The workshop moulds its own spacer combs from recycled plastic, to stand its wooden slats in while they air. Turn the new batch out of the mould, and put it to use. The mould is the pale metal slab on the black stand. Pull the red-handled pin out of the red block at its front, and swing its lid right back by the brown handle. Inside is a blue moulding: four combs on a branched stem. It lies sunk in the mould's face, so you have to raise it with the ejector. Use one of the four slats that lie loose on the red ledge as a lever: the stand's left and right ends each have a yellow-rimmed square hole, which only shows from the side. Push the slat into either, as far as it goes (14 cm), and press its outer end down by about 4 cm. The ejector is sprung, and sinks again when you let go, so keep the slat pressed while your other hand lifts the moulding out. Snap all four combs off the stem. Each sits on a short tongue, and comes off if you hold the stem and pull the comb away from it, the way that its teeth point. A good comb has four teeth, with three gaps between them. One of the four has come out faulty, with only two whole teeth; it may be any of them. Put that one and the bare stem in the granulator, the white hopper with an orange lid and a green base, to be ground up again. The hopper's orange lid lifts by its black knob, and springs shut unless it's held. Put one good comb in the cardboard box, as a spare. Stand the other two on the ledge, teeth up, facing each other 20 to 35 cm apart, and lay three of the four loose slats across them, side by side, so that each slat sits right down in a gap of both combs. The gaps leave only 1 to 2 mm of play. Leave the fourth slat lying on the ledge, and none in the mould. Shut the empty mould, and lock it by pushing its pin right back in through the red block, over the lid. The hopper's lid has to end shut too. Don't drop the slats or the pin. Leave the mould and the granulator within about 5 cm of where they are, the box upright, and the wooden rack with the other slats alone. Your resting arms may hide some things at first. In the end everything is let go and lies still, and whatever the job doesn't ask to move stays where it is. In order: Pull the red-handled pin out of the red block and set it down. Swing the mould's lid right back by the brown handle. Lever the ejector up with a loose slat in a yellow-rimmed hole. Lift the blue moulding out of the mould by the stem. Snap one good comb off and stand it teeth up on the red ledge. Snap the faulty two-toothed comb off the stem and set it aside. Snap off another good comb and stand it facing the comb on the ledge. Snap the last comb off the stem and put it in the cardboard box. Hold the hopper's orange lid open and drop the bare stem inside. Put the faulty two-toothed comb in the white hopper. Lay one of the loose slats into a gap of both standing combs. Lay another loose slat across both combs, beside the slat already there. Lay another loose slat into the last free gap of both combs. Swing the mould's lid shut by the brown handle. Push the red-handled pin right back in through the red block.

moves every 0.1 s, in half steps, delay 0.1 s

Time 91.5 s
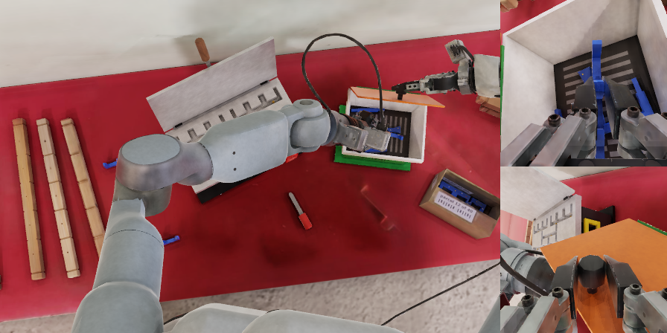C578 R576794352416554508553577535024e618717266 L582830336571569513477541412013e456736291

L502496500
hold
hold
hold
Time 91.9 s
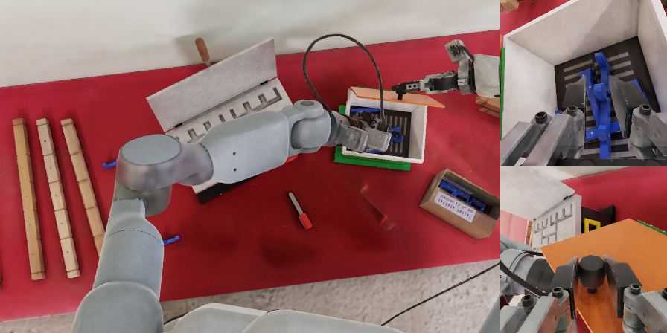C578 R576794352416554508553577535024e618717266 L582830336571569513477541412020e456736291

L493484495
L486470491
L472438483
L465412476
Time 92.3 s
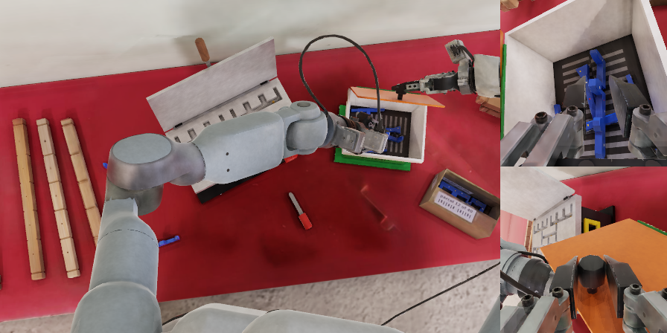C578 R576793352416554508553577535024e618717266 L579827334571570514477541412020e451735291

L451416467499494496500
Re505484505 L443428458497488495500
R498506488512500498490e540486468 L416456445493476493500
R501514473523498493490 L399470441492466491500e382520417
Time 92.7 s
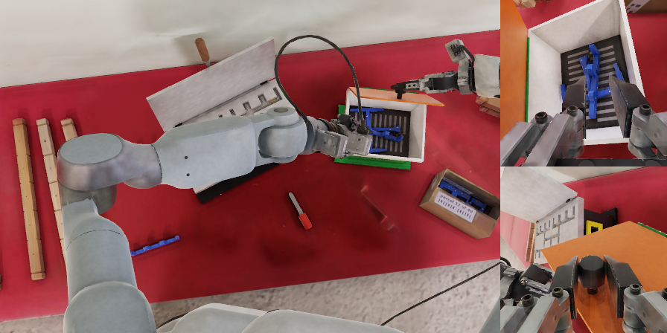C578 R575793352416553510553577536024e620716264 L566813330570569520486540409020e432731288

R497520454533498493490 L386482431490462492505e382520399
R492526447540498494490 L388478430488460490505
R489528443542498496490 L387476433490460492505
R488532447542498496490 L385478435490460492500
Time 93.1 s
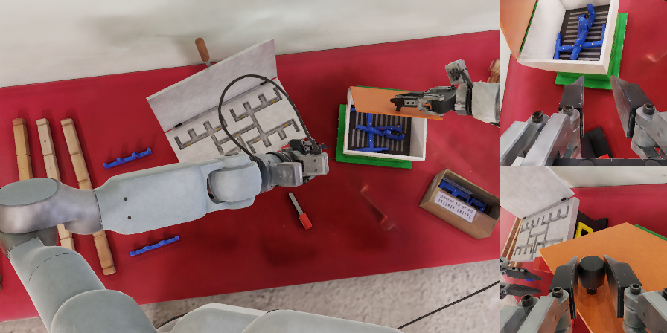C578 R575797344419552526556560557024e633718245 L537809318564567538520534408025e406731267

R488536449542498494490 L385482433488460492500
R488540451540500494490 L380484440490460492500
R489546453540500494490 L379490446490458492500
R489550453540498494490 L374498451489456494500
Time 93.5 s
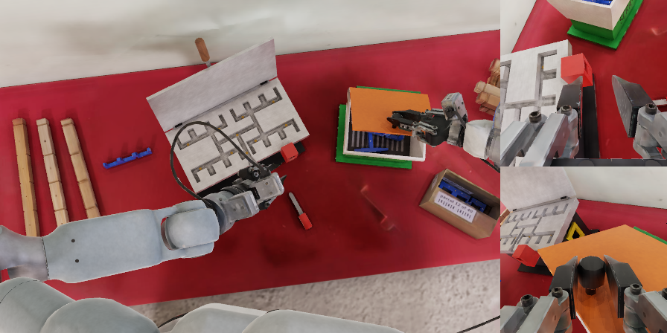C578 R574802337421544542558537572024e638721230 L511806308553567552549526417026e390723250

R490554457540498494490 L373504458489456494506
R490558459540498494490 L373510464490456492506e456438441
R491564463539500492490 L370518471491456494506e466440452
R493568467539500492490 L367526475489454494500
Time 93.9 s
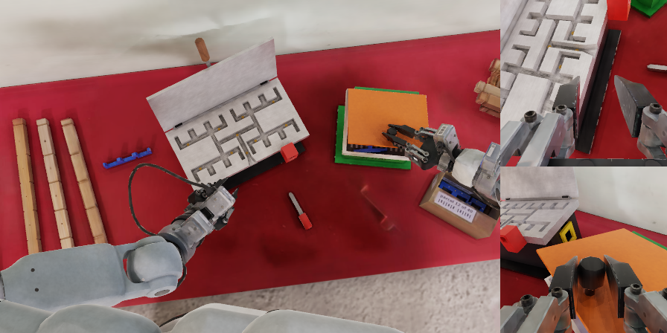C578 R573808333421533552559513580024e636726225 L487808302539568562572518434031e381712239

R495560473529500494490 L367532487489456494500
R496552478520500496490 L366538494489456496500
R498538482507500496490e477532484 L364542504491456498500
R499530484e486524480 L369546507491456496500
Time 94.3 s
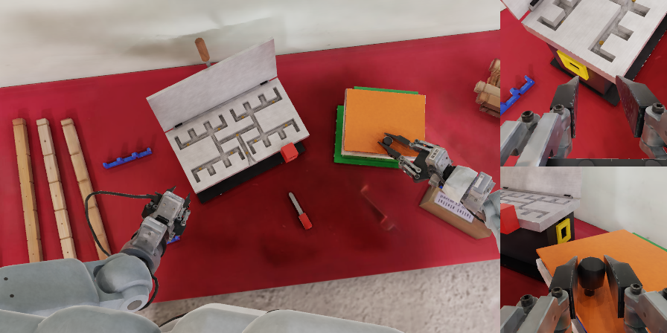C578 R573815330422523558558495581024e631733224 L460814300521572566591510460033e377701236

R499522486 L369552516493456495505
R499522486 L371554519493458497505
R499522486 L369554520491458498506
R499522486 L370552524493458495500e499504486
